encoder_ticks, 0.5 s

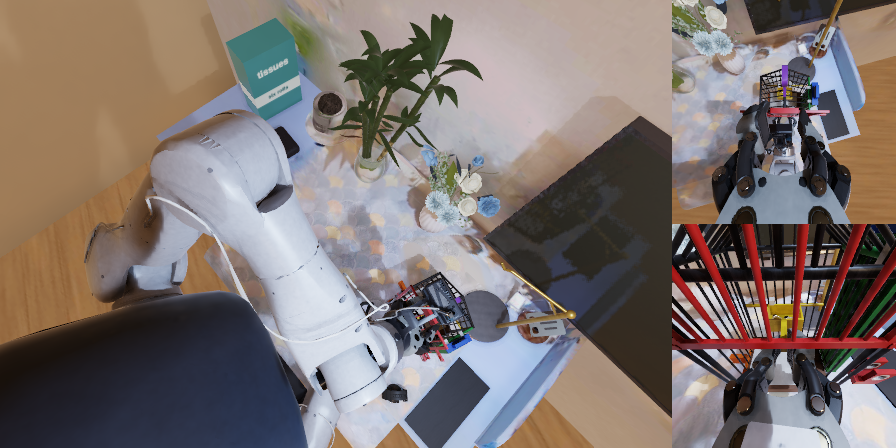R joints -81 -86 46 -81 -77 41 -12, 471 -24 105, 100 3 -8, 3 -100 0, 8. L joints -58 -94 33 -113 -128 47 43, 420 -26 347, 74 4 -67, 5 -100 0, 36. Camera 230 -11 1020, 15 33 -93, 91 -41 0
1122,1074,2569,1131,1174,2512,1913,8,1388,980,2424,766,590,2581,2534,36

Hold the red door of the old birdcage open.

1112,1042,2612,1166,1148,2472,1894,0,1388,980,2424,766,590,2581,2534,27
